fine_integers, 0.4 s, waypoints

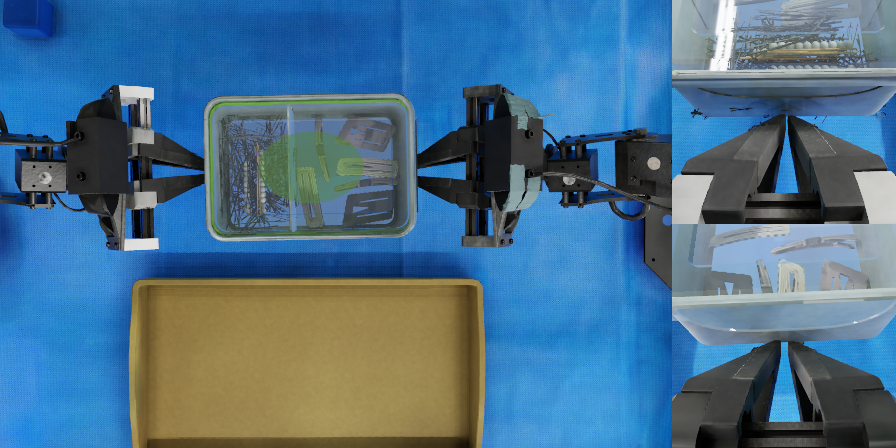R 56 -92 96, 1 84 -54, 100 -1 0, 0. L 55 118 96, 3 -84 -55, -100 -3 -1, 0. Camera 3 0 699, 0 -2 -100, 0 -100 2
5586,-9243,9567,-16236,-16145,-8882,0,5493,11832,9602,16449,-16059,8984,0

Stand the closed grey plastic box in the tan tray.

-857,-8204,11844,-15624,-15654,-9322,0,-1042,10928,11773,15851,-15639,9363,0
